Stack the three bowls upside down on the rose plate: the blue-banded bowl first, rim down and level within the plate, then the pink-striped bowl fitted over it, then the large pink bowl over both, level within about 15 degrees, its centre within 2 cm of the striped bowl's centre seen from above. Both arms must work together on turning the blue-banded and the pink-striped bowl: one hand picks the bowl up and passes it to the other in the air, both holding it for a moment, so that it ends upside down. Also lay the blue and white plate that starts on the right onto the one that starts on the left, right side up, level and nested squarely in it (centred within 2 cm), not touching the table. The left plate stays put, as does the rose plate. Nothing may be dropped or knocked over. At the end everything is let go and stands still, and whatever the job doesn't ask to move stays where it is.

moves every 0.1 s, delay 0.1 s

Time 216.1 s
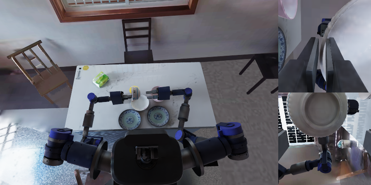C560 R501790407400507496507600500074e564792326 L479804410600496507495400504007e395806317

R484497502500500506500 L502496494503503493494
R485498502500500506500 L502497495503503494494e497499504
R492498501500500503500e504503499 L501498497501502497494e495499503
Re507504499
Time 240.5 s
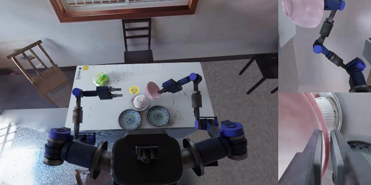C560 R528809422420560496560580502007e598796345 L457784409600499503499400500083e383804322

R474493486500500525494e478511470 L515500500
R474493486499500526494 L522500499
R474492486499500525494 L531500499
R473492486499500525494 L537500499
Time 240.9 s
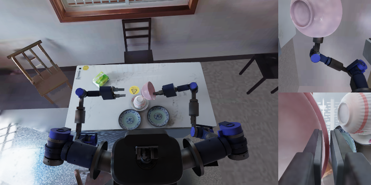C560 R517806415403525496525597502007e590799334 L466784410600500504500400500083e387804322

R476493488499500522494 L535499499
R479493490499500520494 L531499499
R485494493499500515494 L525499499
R488496494499500511494 L520500499
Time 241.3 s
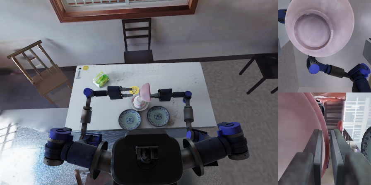C560 R508804411400496496496600499007e583800328 L480784410600500503500400500083e394804323

R491497495500500509494 L513500500
R493497496500500507494 L508500500
R497498499500500503494 L503500500
hold
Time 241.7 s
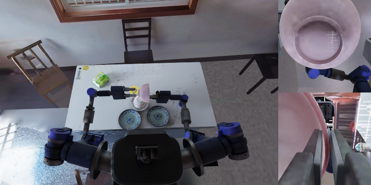C560 R505803410401487496487599499007e581800327 L484784410600500503500400500083e397804323

hold
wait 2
L505502497
L510503494
L512502495
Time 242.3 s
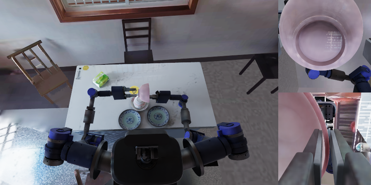C560 R505802410401487496487599499007e581799327 L486784409600500503500400501083e397804322

L512501498
L507500500e496499502
Le493500502
hold
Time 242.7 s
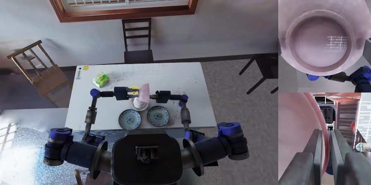C560 R505802410401487496487599499007e581799327 L489784408600500503500400500083e398804322

hold
hold
L499500500500500500494
L498500500500500500494
L499500500500500500488
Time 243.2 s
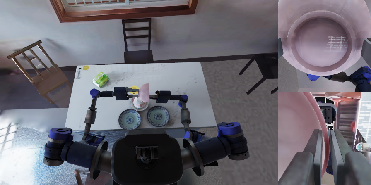C560 R505802410401487496487599499007e581799327 L489784408600500503500400500078e398804322

L500500500500500500488
L500500500500500500488
L499500500500500500488
L500500500500500500488
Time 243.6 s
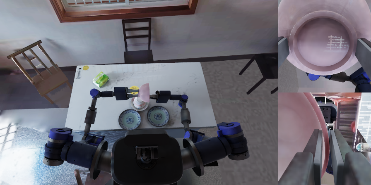C560 R505802410401487496487599499007e581799327 L489785408600500503500400500066e397804322

L500500500500500500494
L500500500500500500494
L500500500500500500494
L500500500500500500504
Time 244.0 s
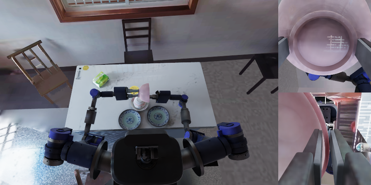C560 R505802410401487496487599499007e581799327 L489785408600500503500400500066e397804322

hold
R500500500500500500521
R500500500500500500521
R500500500500500500508
hold
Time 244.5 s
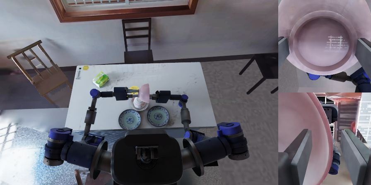C560 R505802410401486496486599499028e581799327 L489785408600500503500400501066e397804322

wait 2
R506501500 L494500500
R513502500 L488500500
R527505497500500498500 L489502502500500508500
R539507494500500495500 L492504503500500515500
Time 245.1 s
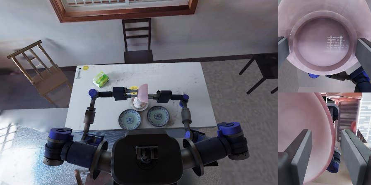C560 R511802409401487496487599500028e584801326 L485786408600505503505400502066e394803324

R548511483500501487500 L498505504501500520500
R554514473500501480500 L503506505501500524500
R557516470500500477500 L505506505502500526500
R557517469500500476500 L505506506502500527500
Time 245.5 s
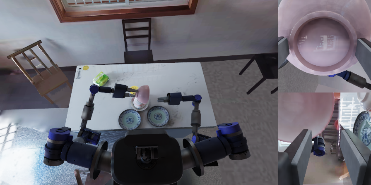C560 R534807401401513497513599500028e597805319 L485789410592539503539408503066e390798335

R557518469501500476500 L505506506501500527500
R557519470501500476500 L505505507501500526500
R544529477500500477500 L505504507501500526500
R532539483500500478500 L505505506501500526500
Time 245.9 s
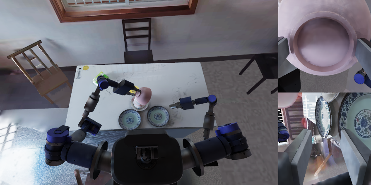C560 R557816390412548498547588503028e612807311 L487792412568573502573432504066e394786353

R516538490499500484500 L506504507501501526500
R504535497499500489500 L505505507501501526500
R500524500500500493500 L506504507502500526500
R499513499500500496500 L506505506501500526500
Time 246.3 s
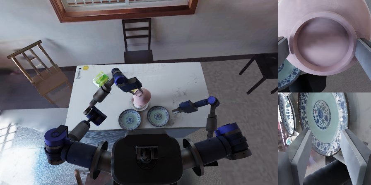C560 R561830387422563497563578502028e618807307 L489795415534594501594466504066e407770367

R500506500 L505505505500500524500
L505504505501500522500
L504513503501501516500
L504520502501501509500
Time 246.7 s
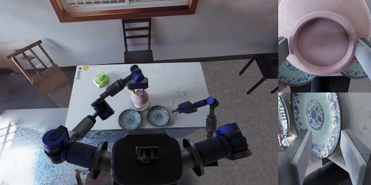C560 R561832387423564497564577502028e618807307 L491799416503600501600497503066e421757372

L501518501500500504500
L500512500e495499502
L499506500e494498504
L498501501
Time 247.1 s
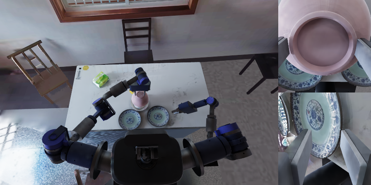C560 R561832387423564497564577502028e618807307 L491805416500600501600500503066e423755372

hold
hold
R498504499 L500504501
R497509499 L499509500
R494518498 L499520500
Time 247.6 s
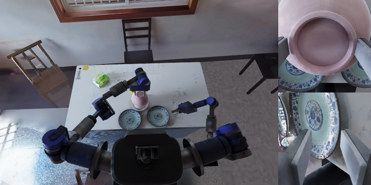C560 R561834387424565497564576502028e618808306 L491806417500600501600500503066e423757371

R491525497 L499529500
R489521497 L499528500
R489515498 L499526500e493506499
R488509499 L500519500e494502501
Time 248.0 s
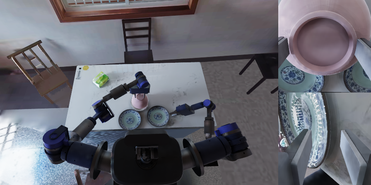C560 R556843386424564497564576502028e616808303 L491818417500600501600500503066e421760369

R486504500 L499513500
R488502500 L500509500
R491501500 L499507499
R495501500 L499504500
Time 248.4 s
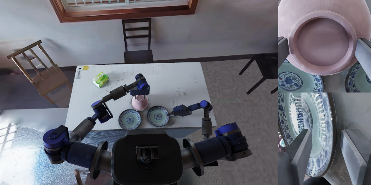C560 R552844386424565497565576503028e614808303 L491822417500600501600500503066e420761369

hold
hold
hold
R500500500500500500473 L500500500500500500519
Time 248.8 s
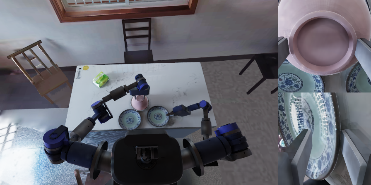C560 R551844386424565497564576503028e613808303 L491823417500600501600500503066e420761369

R500499500500500500473 L500500500500500500519
R500499500500500500491 L500500500500500500506
R500500500500500500494
R500500500500500500494
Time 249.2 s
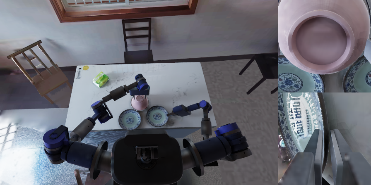C560 R551845386424565497565576502007e613808302 L491823417500600501600500503085e420761369

R500500500500500500494
R498495497 L500493500
R496489495 L500487500
R491476490500500502494 L491478499
R486465485 L482470497
R470464483501500502494 L460478495
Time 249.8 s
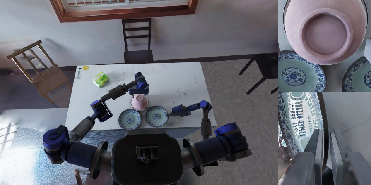C560 R548835381423564497564577501007e609808300 L487813416500600501600500503085e414762370

R455466484501500503494 L442489492
R442480488 L434495491
R436494494 L434494490
R434498496 L434494491
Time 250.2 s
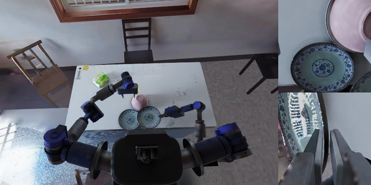C560 R525827375422562497562578502007e598808297 L461809411500600501600500503085e395767370

R433498497 L434494491499499500500
R440504501 L440495492
R446510504 L445495492e463511486
R461516507e492499511 L456496493e472509487
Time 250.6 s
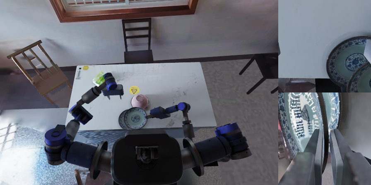C560 R499829375422562498562578502007e586806298 L435806407500600500600500503085e376772365

R473519509e503501514 L465498495
R486515508 L477498497
R492509505 L485499498
R495503502 L493499499
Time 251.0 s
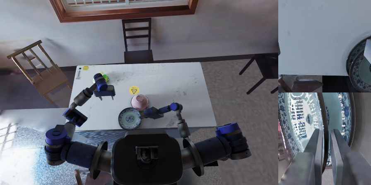C560 R491836377422562497562578501007e585806301 L424805405500600501600500504085e368774361

Re505501505 L498500499
Re506501504
hold
hold
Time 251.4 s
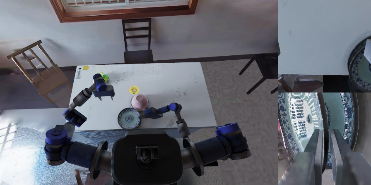C560 R491836377422562497562578502007e586806302 L424805405500600501600500504085e367774361

hold
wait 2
R500504499
R500507500
R500508500
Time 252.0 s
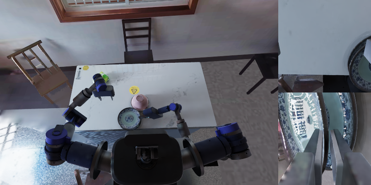C560 R491838377422562497562579502007e587806302 L424805405500600500600500504085e367774361

R500509500e510502505
R500508500e512503506
R501507500
R500503500
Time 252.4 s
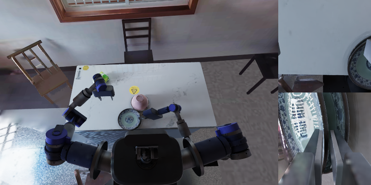C560 R491841378422562497562579502007e589807302 L424805405500600500600500504085e367774361

hold
hold
hold
R500500500500500500514
R500500500500500500512
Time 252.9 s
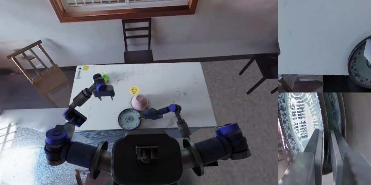C560 R491841377421562497562579502015e589807302 L424805405500600500600500504085e367774361

hold
hold
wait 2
R500500500500500497500
R501500500500500495500
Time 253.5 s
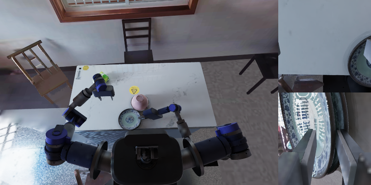C560 R490841378422563498563578502019e589807303 L424805405500600500600500504085e367774361

R501500500500499490500
R501499500500499486500
R501498501501500483500e495497525
R501498501500500482500e493495528
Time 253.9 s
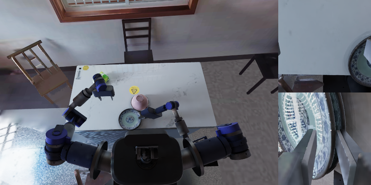C560 R491841378436577498577564502018e586806309 L424805405500600500600500504085e367774361

R502498501501499486500
R501498501501499489500
R506495500500500494500
R510490501
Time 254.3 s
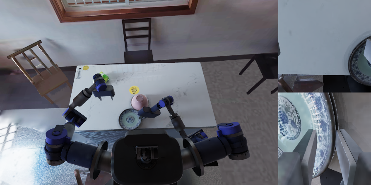C560 R492839378450587498587550504018e584804317 L424805405500600500600500504085e367774361

R516485500e514502508
R520481500e516502510
R531476504
R540470506
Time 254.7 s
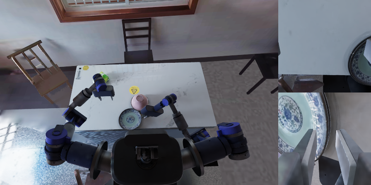C560 R502831378450586498586550503018e589804321 L424805405500600500600500504085e367774361

R547468510
R550469512
R546472512
R542475511
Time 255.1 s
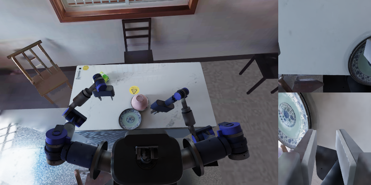C560 R522818383450586498586550502018e596804327 L424805405500600500600500504085e367774361

R533480508
R526484507
R517489505
R510493503
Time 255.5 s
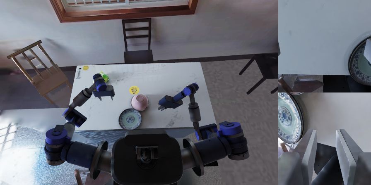C560 R533811387450586498586550502018e601802333 L424805405500600500600500504085e367774361

R505497501
hold
hold
hold
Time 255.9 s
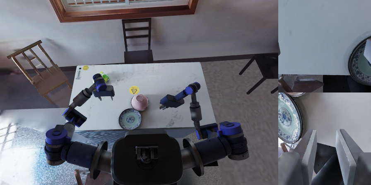C560 R534810387450586498586550502018e601802334 L424805405500600500600500504085e367774361

R495504501501498498487
R491507501501497496487
R481515503501494491500
R471522504502491487500
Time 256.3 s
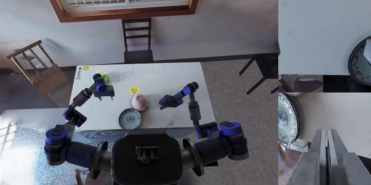C560 R531814387457590497590543508002e598800337 L424805405500600500600500504085e367774361

R460528505504488483500
R454534506504486480500
R455532506504486481500
R457529506504487482500
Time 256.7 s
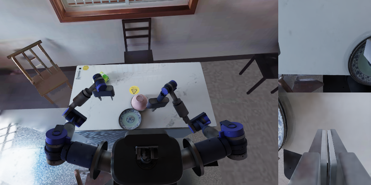C560 R513827389484599497595516528001e585794345 L424805405500600500600500504085e367774361

R466526504503491486500
R473522503502493490500
R481522501502496495500
R489523499501499498500
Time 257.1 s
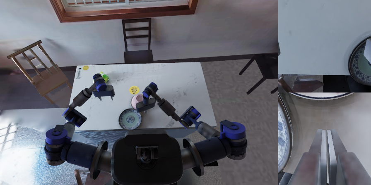C560 R501838390499600500592500538001e572788349 L424805405500600500600500504085e367774361

R493518497
R496512498
R498505499
R500501500
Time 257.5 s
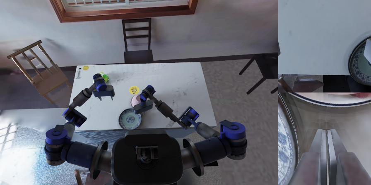C560 R499844389500600500592500539001e571788347 L424805405500600500600500504085e367774361

hold
hold
R497500499
R493500498
R491500497
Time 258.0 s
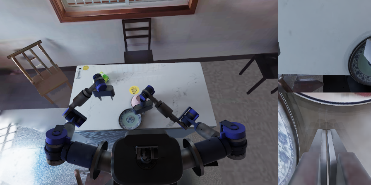C560 R498844389500600500592500539001e570788347 L424805405500600500600500504085e367774361

R490500496
R492500496
R495499497e501497506
R496500498500500500505e503497507
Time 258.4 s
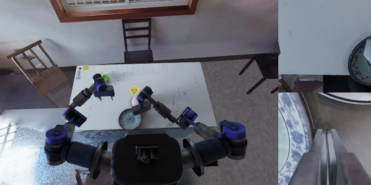C560 R494844386500600500592500539001e568787347 L424805405500600500600500504085e367774361

R497500499500499500505
R498500499
hold
hold
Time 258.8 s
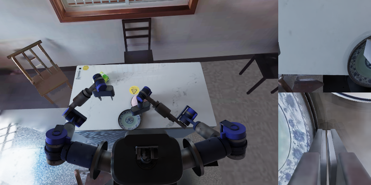C560 R493844386500600500592500540002e569786348 L424805405500600500600500504085e367774361

hold
R506498502
R511496504
R524489505
R536483504
R549477502
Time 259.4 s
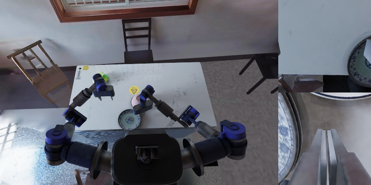C560 R502839388500600500592500539002e575788350 L424805405500600500600500504085e367774361

R556471498
R554472498
R550474498
R540479498
